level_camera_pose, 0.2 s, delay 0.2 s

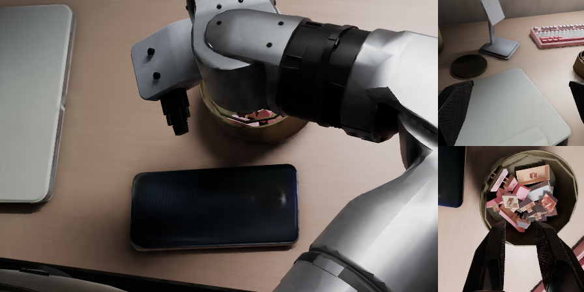R -114 621 279, -9 99 13, -21 -15 97, 23. L -459 518 231, 51 26 82, 86 -3 -52, 82. Camera 708, -22 92 32, 97 23 0
R471655320491599513479485597023 L385629308551526582586497448082

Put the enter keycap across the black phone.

R472652323485599505475491596023
